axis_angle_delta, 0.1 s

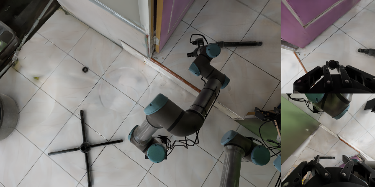R 262 -229 590, 48 0 -88, 1 100 1, 87. L 674 44 303, 31 12 -94, 23 -97 -5, 31. Camera 196 344 1480, 16 6 -99, 1 -100 -6

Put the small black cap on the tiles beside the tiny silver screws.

right gripper: 8.7
left position: -2.1 10.7 -1.1; rotation: 0.15 -0.28 0.95 21.0; gripper: 0.0
